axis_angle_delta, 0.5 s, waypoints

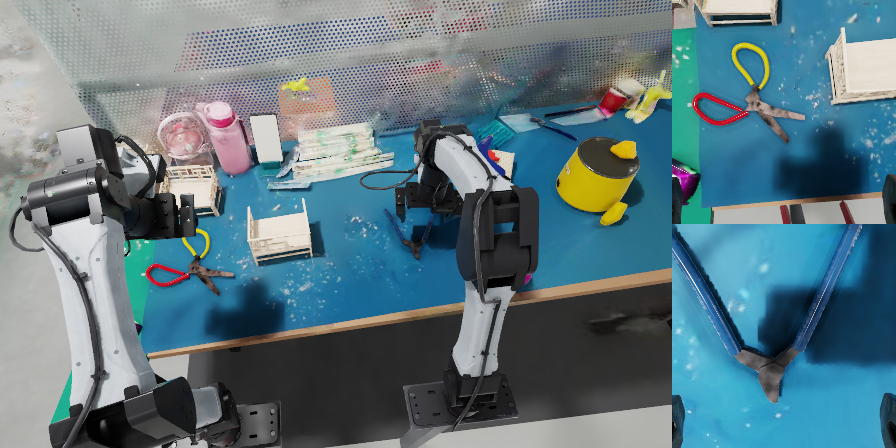R 381 -231 92, 1 0 -100, -13 -99 0, 98. L 280 272 304, 48 -2 -87, -2 -100 1, 98. Camera -127 9 847, 56 -4 -83, -10 -99 -2

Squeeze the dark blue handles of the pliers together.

right position: 1.3 0.4 -4.4; rotation: 0.01 0.54 -0.84 2.8
